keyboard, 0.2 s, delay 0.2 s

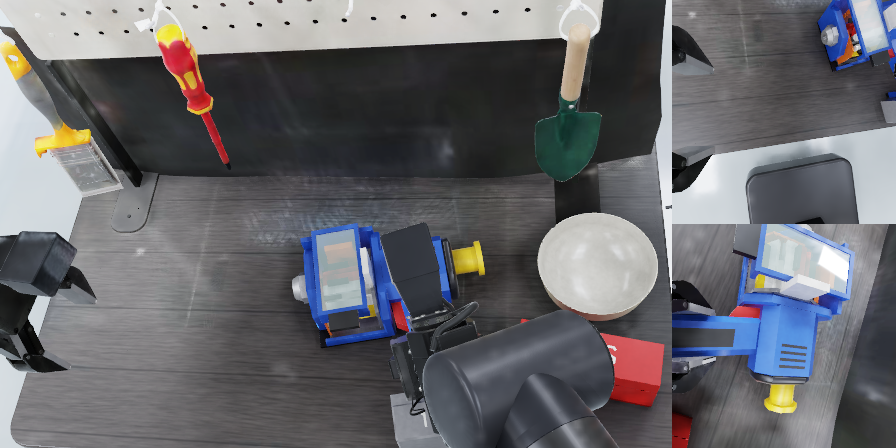R -52 804 331, -11 86 50, 98 0 21, 38. L -409 688 328, 26 96 -5, -22 1 -98, 66. Camera 856, -16 84 52, 98 19 0

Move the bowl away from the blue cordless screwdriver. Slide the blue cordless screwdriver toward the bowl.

R> d5 e2 x38
